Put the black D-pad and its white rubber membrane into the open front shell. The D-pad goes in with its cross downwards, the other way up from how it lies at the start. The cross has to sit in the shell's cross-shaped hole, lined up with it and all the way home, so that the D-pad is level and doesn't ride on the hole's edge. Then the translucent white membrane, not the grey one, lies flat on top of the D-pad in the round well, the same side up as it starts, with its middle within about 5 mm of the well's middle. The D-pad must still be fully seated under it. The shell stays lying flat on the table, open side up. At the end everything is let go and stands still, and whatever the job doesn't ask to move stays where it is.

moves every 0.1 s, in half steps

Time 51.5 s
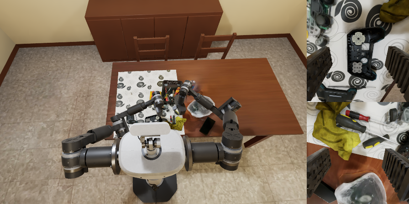C561 R546815399500600500476500597060e620774372 L503819400504600500528498404060e427779367

done
